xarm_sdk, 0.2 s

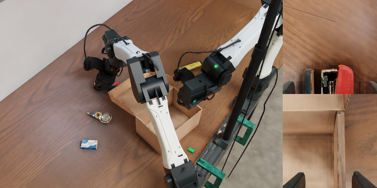R 171 -25 92, 49 -7 -87, -18 -98 -2, 41. L 511 57 20, 42 28 -87, 53 -85 -2, 63. Camera -117 601 956, 38 -50 -78, -80 -61 0
right.set_servo_cartesian([171.2, -24.7, 91.9, -178.6, -29.9, -11.2])
right.set_gripper_position(379)
left.set_servo_cartesian([510.8, 57.2, 19.7, -178.9, -30.1, 31.4])
left.set_gripper_position(588)

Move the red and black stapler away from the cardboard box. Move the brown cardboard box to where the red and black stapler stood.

right.set_servo_cartesian([172.6, -34.4, 83.9, -180.4, -29.7, -10.3])
right.set_gripper_position(374)
left.set_servo_cartesian([509.9, 61.5, 16.8, -179.1, -28.9, 30.9])
left.set_gripper_position(575)
